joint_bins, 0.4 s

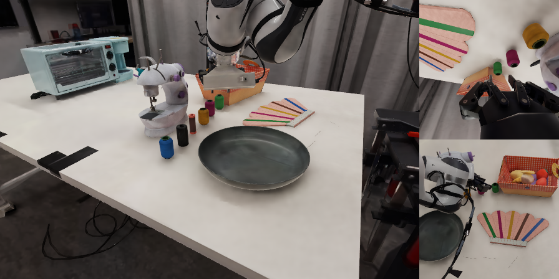R joints 21 47 -36 -110 -48 166 109, 664 -193 88, 28 -59 -76, 90 44 -1, 50. Camera 390 518 320, 36 -80 -49, -92 -39 -3

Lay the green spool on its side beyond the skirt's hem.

117 133 140 140 143 113 124 143
